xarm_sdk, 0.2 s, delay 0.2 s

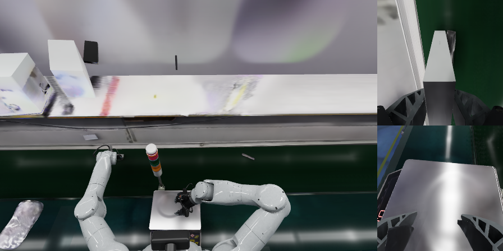R 286 2 158, -5 64 -76, 100 7 0, 58. L 664 493 118, 55 31 -77, -82 5 -56, 22. Camera -56 -52 1235, 67 -2 -74, -2 -100 1
right.set_servo_cartesian([286.0, 2.4, 157.9, 179.9, -40.1, 94.3])
right.set_gripper_position(621)
left.set_servo_cartesian([663.6, 493.5, 117.7, -143.9, 16.5, -81.8])
left.set_gripper_position(237)

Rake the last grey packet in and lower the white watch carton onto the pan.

right.set_servo_cartesian([286.0, 2.3, 157.9, 179.9, -40.1, 94.3])
right.set_gripper_position(611)
left.set_servo_cartesian([643.1, 493.2, 124.7, -151.0, 17.8, -82.4])
left.set_gripper_position(0)
